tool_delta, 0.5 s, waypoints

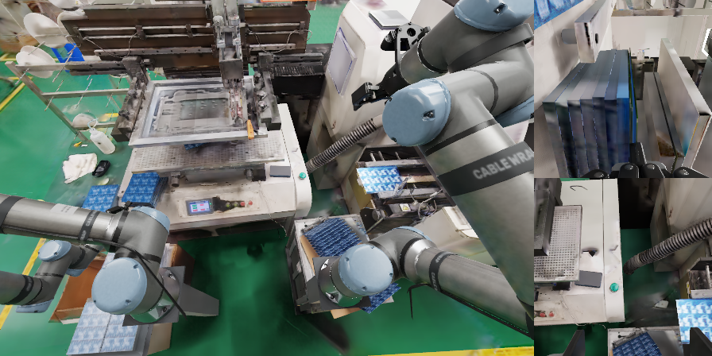R 291 369 486, -5 89 46, 100 0 10, 88. L -626 902 449, 36 1 93, 0 -100 2, 1. Camera 998, 2 83 56, 100 -2 0

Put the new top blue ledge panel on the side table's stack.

L489500481504500499514
